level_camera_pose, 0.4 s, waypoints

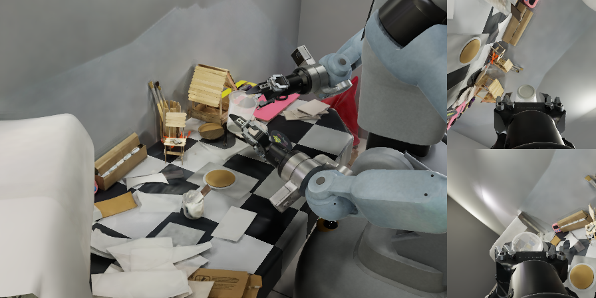R 48 488 1005, -84 3 -54, -33 77 55, 76. L 34 525 947, -61 -10 79, -38 -84 -39, 67. Camera 713, 0 53 85, 100 0 0
R512622501416503446467577555076 L508631487439490579462416461067

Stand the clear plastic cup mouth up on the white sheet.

R514623500419505442463572558073 L510636476443489581467413465068
